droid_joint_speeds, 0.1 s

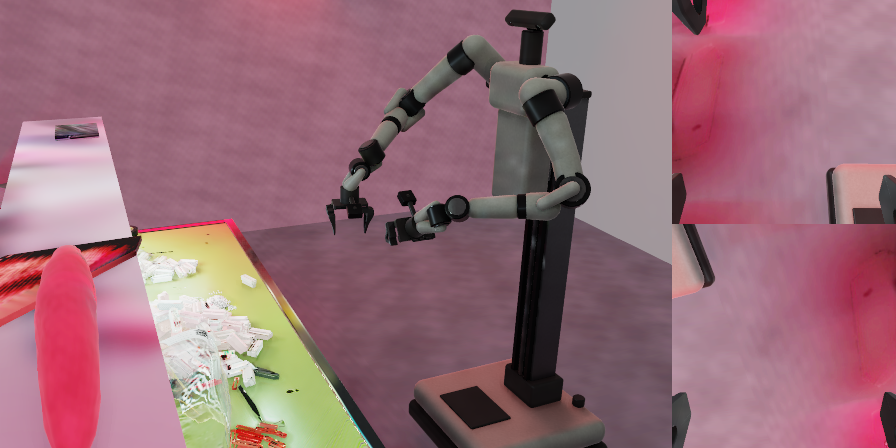R joints -39 34 -58 -90 -17 54 -61, 507 -163 81, 0 0 -100, 97 -25 -1, 89. L joints 2 39 -32 -115 -5 14 -55, 402 -28 93, -1 -82 -58, -100 0 1, 89. Torso joints 680. Base. Camera 1303 1658 825, -36 -87 -34, -92 38 0

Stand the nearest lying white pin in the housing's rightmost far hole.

[0.00, 0.00, 0.00, 0.00, 0.00, 0.00, 0.00, 0.01, 0.00, 0.00, 0.00, 0.00, 0.00, 0.00, 0.00, 0.01, 0.000, 0.048, -0.008, 0.03]
